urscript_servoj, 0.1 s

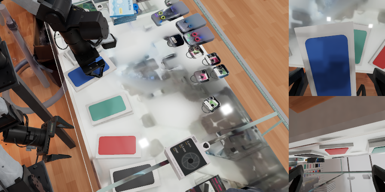R joints 92 128 39 -29 44 -48, 110 -87 65, 71 -30 -64, 45 89 7, 98. L joints -33 99 65 -46 -3 -37, 290 70 208, 17 -5 -98, 5 -100 6, 97. Camera 227 -425 874, 21 41 -89, 89 -46 0
servoj([1.6066, 2.2394, 0.6892, -0.4993, 0.7664, -0.8357]) # right
rq_move(0) # right
servoj([-0.5846, 1.7318, 1.1374, -0.8016, -0.0535, -0.6378]) # left
rq_move(2) # left

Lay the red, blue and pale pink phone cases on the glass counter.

servoj([1.5716, 2.2901, 0.6590, -0.4396, 0.8441, -0.9186]) # right
servoj([-0.5804, 1.7276, 1.1315, -0.7862, -0.0979, -0.6805]) # left
rq_move(0) # left
